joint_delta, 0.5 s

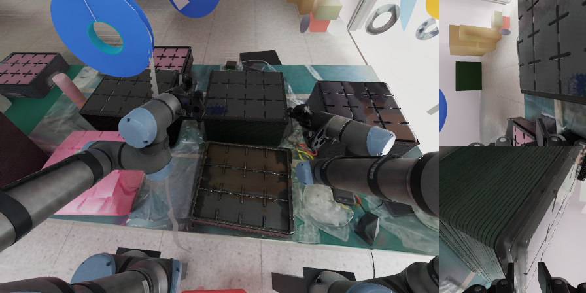R joints -76 -111 -130 35 113 -122, 596 -213 196, 71 58 -40, 7 51 86, 28. L joints -89 -86 -132 15 78 90, 563 155 330, 90 -18 -39, -40 0 -92, 27. Camera 66 1 750, 53 9 -84, 9 -99 -4

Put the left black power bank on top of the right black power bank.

R528627427439387565540 L509612500349508443499
